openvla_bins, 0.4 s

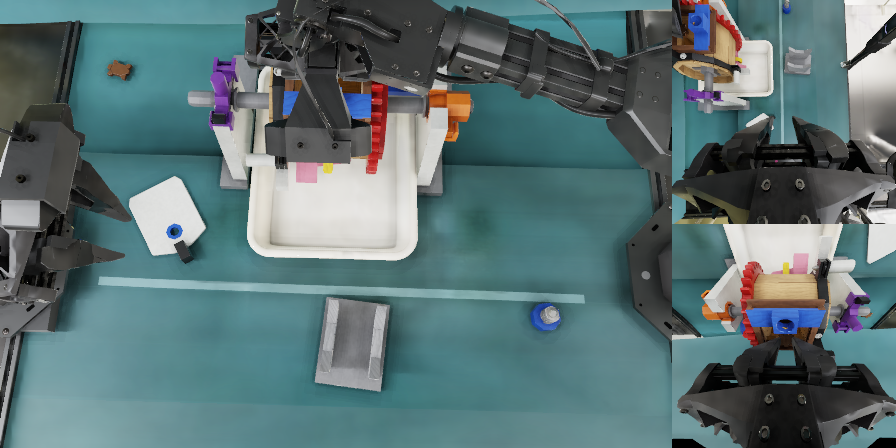R -9 -175 643, 3 -3 100, -100 -3 3, 18. L -208 10 559, 58 27 77, -4 95 -30, 32. Camera 785, -1 -30 -95

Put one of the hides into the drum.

128 128 128 128 128 128 15 128 128 128 128 128 128 119
